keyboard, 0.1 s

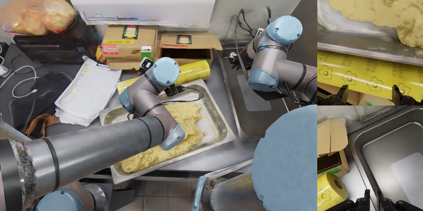R 332 605 482, 1 94 35, 91 14 -39, 14. L 0 629 441, -4 85 53, -91 19 -37, 75. Camera 769, -2 90 44, 100 3 0

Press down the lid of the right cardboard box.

R> a3 r1 w4 q1 x10 L> a5 w1 i1 x1
